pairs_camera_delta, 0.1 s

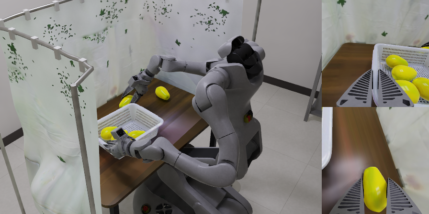R -201 -33 2142, -57 64 52, -52 -77 38, 65. L -255 181 1741, -58 2 81, 69 -51 51, 14. Camera 1235, 0 -83 -56

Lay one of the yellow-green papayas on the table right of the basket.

R: position x=+0 y=+5 z=+3 rotation rx=-0.3 ry=+0.2 rz=-0.2 grip=-7 | L: position x=+0 y=+0 z=+0 rotation rx=+0.0 ry=+0.0 rz=-0.1 grip=-7
